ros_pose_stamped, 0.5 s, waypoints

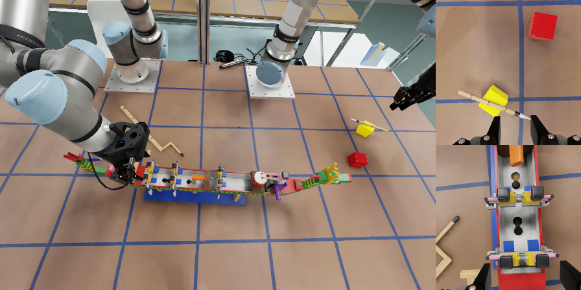R 598 -170 183, 1 25 -97, 100 -7 -1, 72. L 356 748 220, 0 0 -100, 1 -100 0, 33. Camera 816 17 706, -50 7 -86, 2 100 6
right_pose: {position: {x: 0.5980, y: -0.1698, z: 0.1828}, orientation: {x: -0.725, y: -0.677, z: -0.092, w: 0.089}}
right_gripper: {position: 0.0715}
left_pose: {position: {x: 0.3558, y: 0.7476, z: 0.2197}, orientation: {x: 1.000, y: 0.003, z: 0.001, w: 0.000}}
left_gripper: {position: 0.0330}

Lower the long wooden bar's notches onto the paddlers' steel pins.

right_pose: {position: {x: 0.5942, y: -0.1748, z: 0.1869}, orientation: {x: -0.718, y: -0.685, z: -0.092, w: 0.089}}
right_gripper: {position: 0.0712}
left_pose: {position: {x: 0.3556, y: 0.7475, z: 0.2195}, orientation: {x: 1.000, y: 0.003, z: 0.001, w: 0.000}}
left_gripper: {position: 0.0334}
